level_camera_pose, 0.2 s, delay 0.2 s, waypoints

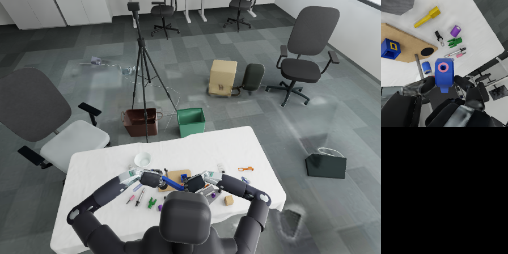R -36 982 371, -70 70 14, -50 -35 -79, 29, tips 17 15 127, 21 75 147, 6 38 86, -11 34 83, -29 33 81. L -163 922 397, 39 80 46, 88 -17 -45, 47, tips -35 1 128, -36 77 145, -11 34 84, 6 36 82, 22 39 80. Camera 1186, 0 78 63, 100 0 0
R491745343430570514450465421029t500500500i500500500m500500500r500500500l500500500 L459731349539580546588483455047t500500500i500500500m500500500r500500500l500500500

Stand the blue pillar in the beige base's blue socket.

R491745343429569514450465421000i500499500 L472741342533572561563531429044
